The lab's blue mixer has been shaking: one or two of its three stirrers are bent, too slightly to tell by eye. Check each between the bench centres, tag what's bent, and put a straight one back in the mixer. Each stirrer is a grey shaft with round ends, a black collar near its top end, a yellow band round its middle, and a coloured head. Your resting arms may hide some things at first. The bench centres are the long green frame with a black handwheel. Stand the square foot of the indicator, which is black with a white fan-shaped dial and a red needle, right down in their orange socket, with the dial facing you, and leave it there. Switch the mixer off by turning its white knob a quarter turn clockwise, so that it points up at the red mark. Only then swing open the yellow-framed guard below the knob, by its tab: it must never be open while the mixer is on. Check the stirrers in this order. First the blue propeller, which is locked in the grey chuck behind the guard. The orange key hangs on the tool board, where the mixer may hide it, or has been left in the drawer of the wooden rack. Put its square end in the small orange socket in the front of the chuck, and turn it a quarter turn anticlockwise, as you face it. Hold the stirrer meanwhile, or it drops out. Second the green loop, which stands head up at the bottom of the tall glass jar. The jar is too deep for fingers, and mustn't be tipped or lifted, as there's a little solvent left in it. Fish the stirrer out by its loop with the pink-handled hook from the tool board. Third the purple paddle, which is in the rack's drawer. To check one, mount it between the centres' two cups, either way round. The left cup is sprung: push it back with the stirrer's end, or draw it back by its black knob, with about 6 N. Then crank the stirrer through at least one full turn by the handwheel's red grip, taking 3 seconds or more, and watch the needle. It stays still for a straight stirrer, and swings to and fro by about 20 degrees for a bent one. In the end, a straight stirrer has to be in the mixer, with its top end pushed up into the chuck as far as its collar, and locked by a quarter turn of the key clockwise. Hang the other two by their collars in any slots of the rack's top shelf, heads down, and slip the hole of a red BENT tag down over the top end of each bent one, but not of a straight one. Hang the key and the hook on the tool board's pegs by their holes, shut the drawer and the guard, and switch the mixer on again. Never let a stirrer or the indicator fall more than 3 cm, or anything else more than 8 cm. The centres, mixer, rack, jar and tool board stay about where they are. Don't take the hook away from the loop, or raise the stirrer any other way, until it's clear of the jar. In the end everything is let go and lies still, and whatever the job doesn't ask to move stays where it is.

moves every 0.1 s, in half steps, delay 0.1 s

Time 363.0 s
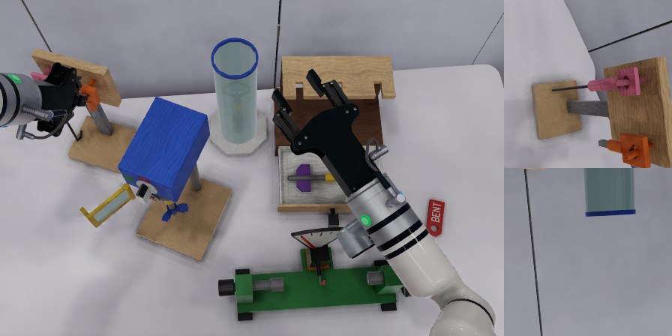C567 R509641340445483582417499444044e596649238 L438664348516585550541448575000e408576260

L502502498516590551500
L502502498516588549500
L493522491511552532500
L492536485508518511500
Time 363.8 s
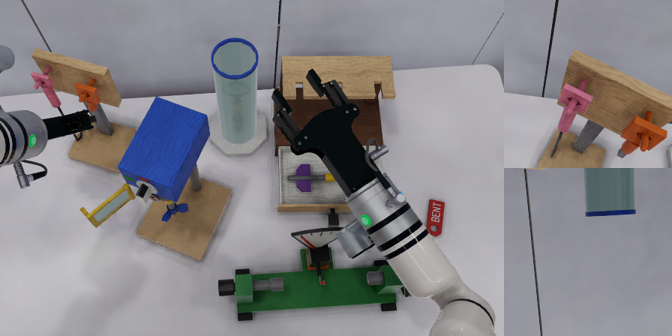C567 R509641340445483582417499444044e596649238 L436675345516582555596474511000e404581257

L494562475514518512500e494520499
L502556474512522512500
L501556482512522512500
L494574477512520512500
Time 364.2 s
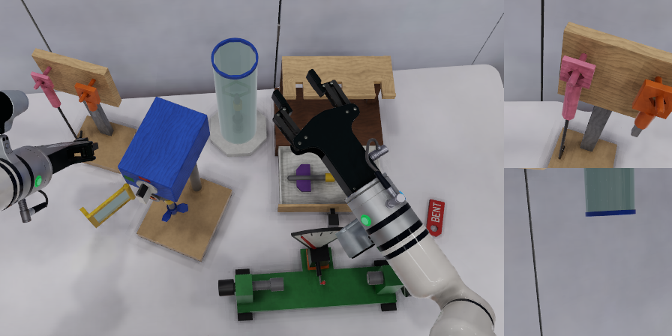C567 R509641340445483582417499444044e596649238 L435685342517577562598481497000e401587255

L488576474507514509500
L489578478503512509500
L499574496507514509500
L505570497505514507500
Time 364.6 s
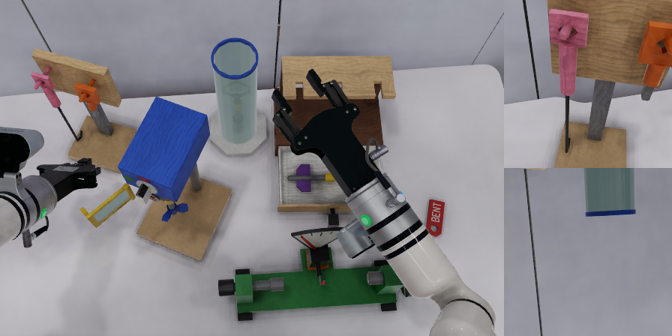C567 R509641340445483582417499444044e596649238 L432698340518574565598490484000e398602250

L504574499501512506500
L506572511503512507500
L512572516503512505500
L515570517501512504500
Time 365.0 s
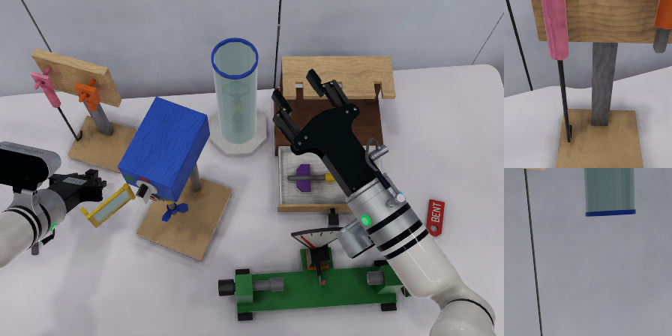C567 R509641340445483582417499444044e596649238 L431713341519573566597497476000e402614252

L515568523501512504500
L520550524502510502500
L526530527502508500500
L526518529
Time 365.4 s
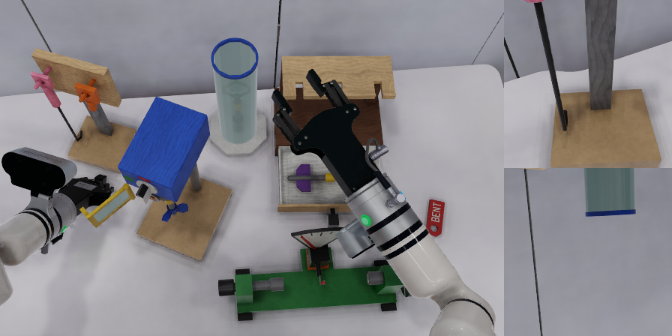C567 R509641340445483582417499444044e596649238 L431725344520574565595500470000e412622258

L522506528
L523500522
L517500519
L515498521
